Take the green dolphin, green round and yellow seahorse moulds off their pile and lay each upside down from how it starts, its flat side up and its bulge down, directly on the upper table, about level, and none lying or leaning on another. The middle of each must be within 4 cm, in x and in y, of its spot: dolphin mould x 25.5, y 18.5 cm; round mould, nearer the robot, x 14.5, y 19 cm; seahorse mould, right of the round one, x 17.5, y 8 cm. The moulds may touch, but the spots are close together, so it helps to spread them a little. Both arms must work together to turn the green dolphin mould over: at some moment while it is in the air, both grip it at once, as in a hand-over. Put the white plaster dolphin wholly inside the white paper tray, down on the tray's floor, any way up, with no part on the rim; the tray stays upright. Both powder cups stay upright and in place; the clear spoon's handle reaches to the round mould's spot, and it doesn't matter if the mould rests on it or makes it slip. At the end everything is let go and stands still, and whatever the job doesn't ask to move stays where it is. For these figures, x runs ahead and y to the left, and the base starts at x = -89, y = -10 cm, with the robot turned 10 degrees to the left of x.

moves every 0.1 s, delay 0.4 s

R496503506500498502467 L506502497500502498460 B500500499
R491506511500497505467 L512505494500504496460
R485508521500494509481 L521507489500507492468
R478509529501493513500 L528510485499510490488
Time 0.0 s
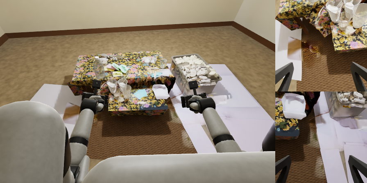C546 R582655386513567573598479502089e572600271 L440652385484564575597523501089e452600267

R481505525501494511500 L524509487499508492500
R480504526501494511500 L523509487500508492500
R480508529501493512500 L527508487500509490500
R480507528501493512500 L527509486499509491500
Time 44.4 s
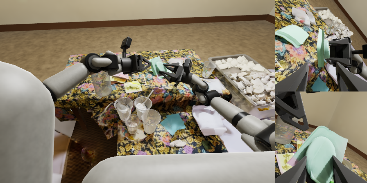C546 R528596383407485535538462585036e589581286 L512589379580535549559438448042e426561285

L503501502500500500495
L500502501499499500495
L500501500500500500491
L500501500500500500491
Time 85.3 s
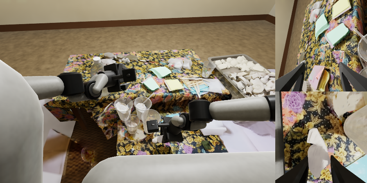C546 R530644317472596499493499600033e603542287 L491591362560545567516575436053e415529271

R527501509
R522500510499497499500
R525500513499494500500
R534498521501494499500
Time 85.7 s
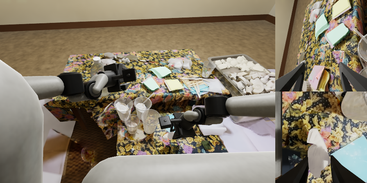C546 R542641321471596497487499599033e607535283 L491591362560545567516575436053e415529271

R526499515501497499500
R522499512500497500500
R525499513500494501500
R535500520501494499500
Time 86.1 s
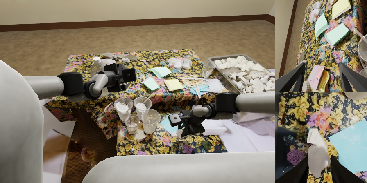C546 R552642325472596494480501598033e608532281 L491591362560545567516575436053e415529271

R525501511500497499500
R521501510499497500500
R524501511499494501500
R534501518500494499500
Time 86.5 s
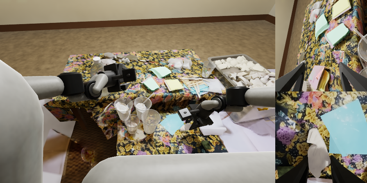C546 R562640332473596493473499596033e609531280 L491591362560545567516575436053e415529271

R520502510499496499500
R516503508499496500500
R515502509499495502500
R521501512500496500500
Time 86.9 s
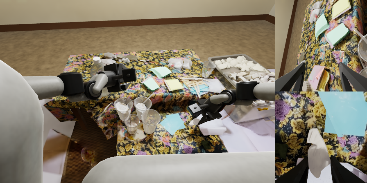C546 R573640339474596492467499594033e609531281 L491591362560545567516575436053e415529271

R518502508500497500500
R510503505499497501500
R507503504
R506502504500498500500
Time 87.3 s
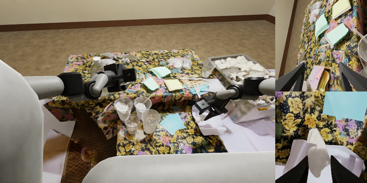C546 R582639344475596490461499592033e608533282 L491591362560545567516575436053e415529271

R505502504
R505502503499498500500
R505502503
R505501503500498500500
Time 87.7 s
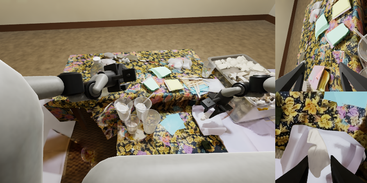C546 R587640346475596489459499591033e608535284 L491591362560545567516575436053e415529271

R503501502
R501502501
R500502501
R499502500
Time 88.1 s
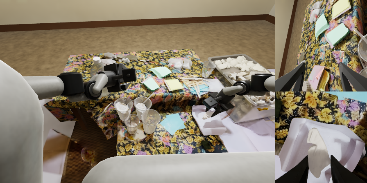C546 R590639348476596489457500590033e607536285 L491591362560545567516575436053e415529271

hold
hold
hold
hold
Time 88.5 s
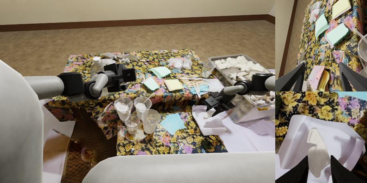C546 R591640348476596489456499590033e607537285 L491591362560545567516575436053e415529271

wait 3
R499508500
R498516500
R495527499500499501500
R493532499
R494526499
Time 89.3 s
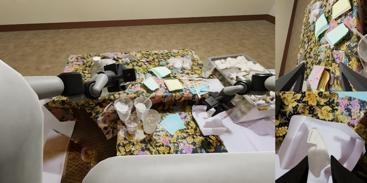C546 R591640349476596488456500590033e607538286 L491591362560545567516575436053e415529271

R495519499
R498509502
R499503502
R499500502500500501514
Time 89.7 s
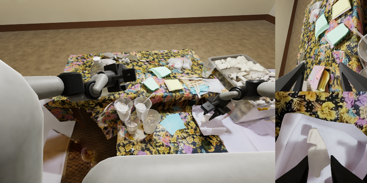C546 R590650348476596488455500589033e604544288 L491591362560545567516575436053e415529271

R499501501500500501512
R499501501500500500508
hold
hold
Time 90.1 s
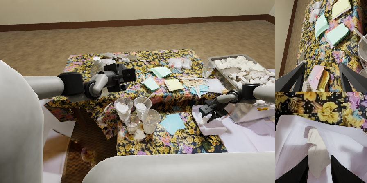C546 R589653348476596487455500589034e603547289 L491591362560545567516575436053e415529271

hold
R501494501
R501488501
R504475500
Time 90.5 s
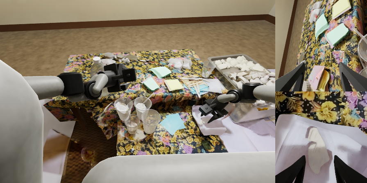C546 R589653348475596488455500589044e603547289 L491591362560545567516575436053e415529271

R508463503
R511453505
R511450504
R511447503
R511445503
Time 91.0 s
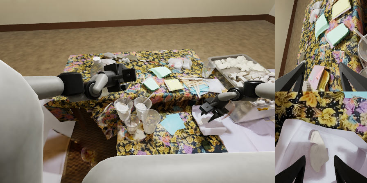C546 R589647348475596486453500589044e605543288 L491591362560545567516575436053e415529271

R509450503
R508457502
R506474500
R504486499
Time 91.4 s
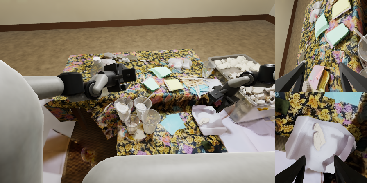C546 R591627349475596487454500589044e608531283 L491591362560545567516575436053e415529271

R501495499
R500499498
R500500498
R500500498
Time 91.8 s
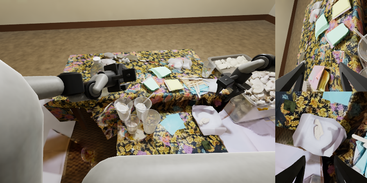C546 R594612351476596488454499589044e609523279 L491591362560545567516575436053e415529271

R500501498
R500501498
R501501498
hold
hold
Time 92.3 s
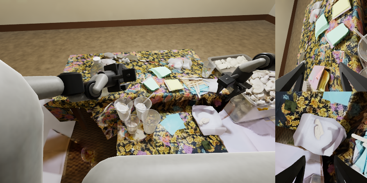C546 R594611351476596488454499589044e609522279 L491591362560545567516575436053e415529271

hold
hold
R497501506501504501495
R494501512501508503495
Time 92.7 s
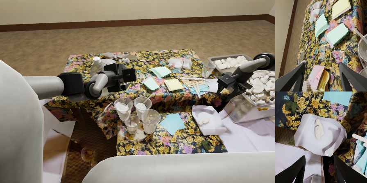C546 R594611351475596488454500589044e610522279 L491591362560545567516575436053e415529271

R488502521502514505491
R483502530504517506491
R483502533504518506491
R483501533504519506491
R483501533504519506491
R482502532503518506491
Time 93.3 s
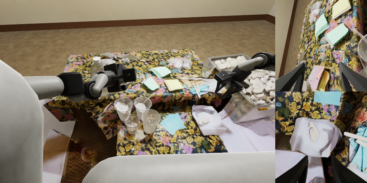C546 R591611355470595492468497595033e609523280 L491591362560545567516575436053e415529271

R482502533503518506491
R483502533504518506493
R483501532504519506495
R483502532503519506495
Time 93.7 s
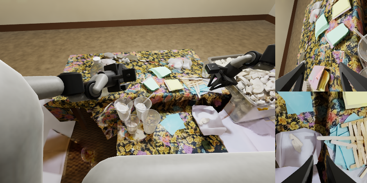C546 R585612367462592505495492600018e607526283 L491591362560545567516575436053e415529271

R483501532503518506500
R483502532504518506500
R483502532504519506500
R483503531503519506500
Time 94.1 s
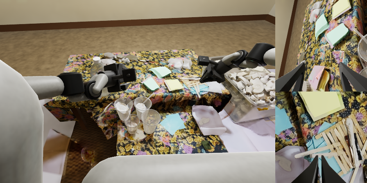C546 R578612379458588520523490597002e605529288 L491591362560545567516575436053e415529271

R483502531503518506500
R483502531503518506500
R483503531503519506500
R482503530503519506500
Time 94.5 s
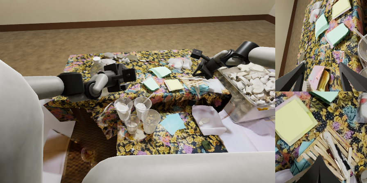C546 R572612391458584535549489587000e600534293 L491591362560545567516575436053e415529271

R481503529502519507500
R482504529502519507500
R482504530503518506500
R481505529502518506500
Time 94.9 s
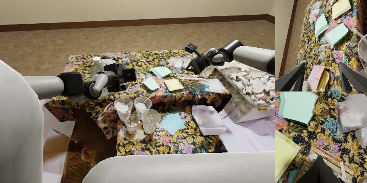C546 R566612403462579549571491570000e594540299 L491591362560545567516575436053e415529271

R481510522501514505500
R482515516501510504500
R487524507501506502500
R491530502
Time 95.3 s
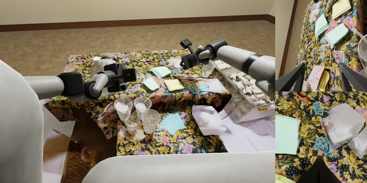C546 R561613416471573561588495548000e584546305 L491591362560545567516575436053e415529271

R493529499
R491523498
R487512500
R486504501
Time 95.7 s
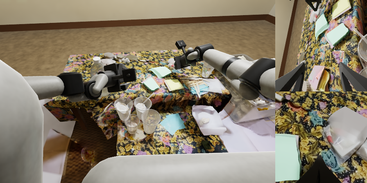C546 R555619421475571566593500536000e573550310 L491591362560545567516575436053e415529271

R488501501
R491501500
R490501500
R487502499
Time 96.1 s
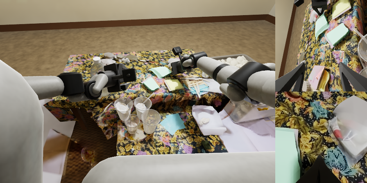C546 R552626420475572565593500536000e568553311 L491591362560545567516575436053e415529271

R488503498
R489503498
R497502499
R503500500
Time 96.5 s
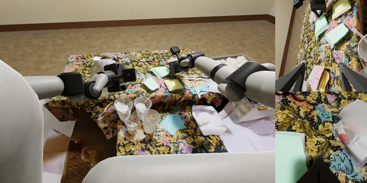C546 R549625421475571566594500535000e567553311 L491591362560545567516575436053e415529271

R508490500
R510479500
R515469496500500499540
R518460494501501498540
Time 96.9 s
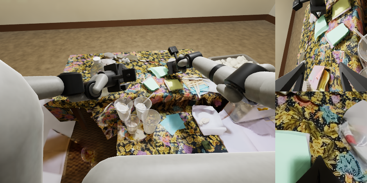C546 R547625420475571566594500535000e568553311 L491591362560545567516575436053e415529271

R522457486501501498534
R526457478501501498513
R523469482
R520481489500502498500
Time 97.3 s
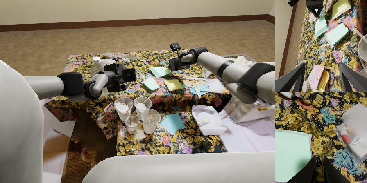C546 R549617418473572564593502537022e575551308 L491591362560545567516575436053e415529271

R509493495
R502498498
R502501500
R501502500
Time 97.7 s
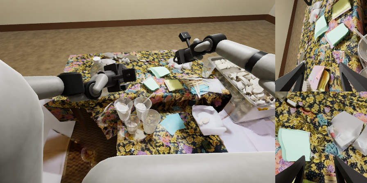C546 R556602412474571566593501536045e590545303 L491591362560545567516575436053e415529271

hold
hold
hold
hold
hold
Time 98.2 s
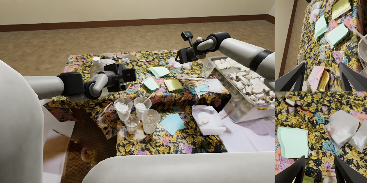C546 R557601411474571565593501536045e591544302 L491591362560545567516575436053e415529271

hold
hold
hold
hold
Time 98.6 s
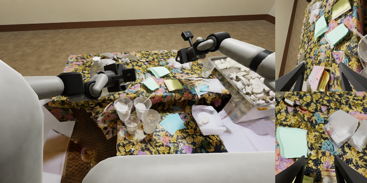C546 R557601411475571565593500536045e591544302 L491591362560545567516575436053e415529271

hold
hold
hold
hold
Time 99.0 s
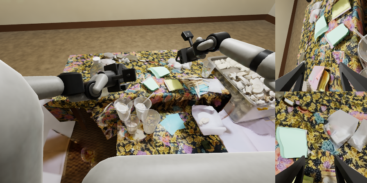C546 R557601411475571565593500536045e591544302 L491591362560545567516575436053e415529271

hold
hold
hold
hold
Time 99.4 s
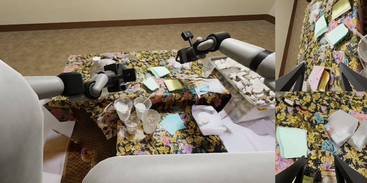C546 R557601411475571565593500536045e591544302 L491591362560545567516575436053e415529271

done
